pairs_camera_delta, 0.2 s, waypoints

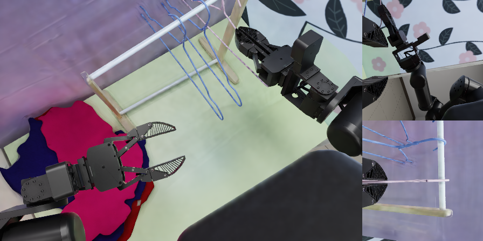R 147 -216 689, -57 -70 44, 81 -56 17, 4. L -12 45 522, 95 -29 14, 31 95 -8, 49. Camera 968, 0 -27 -96

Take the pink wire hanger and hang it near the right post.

R: position x=+0 y=+0 z=+0 rotation rx=+0.0 ry=+0.2 rz=+0.4 grip=+32 | L: position x=+0 y=+0 z=+0 rotation rx=+0.0 ry=+0.0 rz=+0.1 grip=+1
